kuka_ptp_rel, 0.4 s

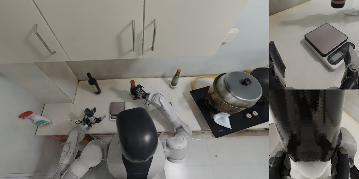R joints -57 -57 55 -106 -35 -16 41, 495 14 155, 49 84 -23, 86 -51 -1, 65. L joints 152 -46 -127 -132 41 -32 1, 324 275 146, 76 -63 -15, -64 -77 1, 103. Camera -102 -12 1220, 50 0 -86, -3 -100 -2

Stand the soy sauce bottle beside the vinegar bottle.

R: PTP_REL {A1 -7.52, A2 5.96, A3 6.64, A4 -4.65, A5 -6.28, A6 14.78, A7 -2.63}
R: GRIP(24.2)
L: GRIP(103.9)
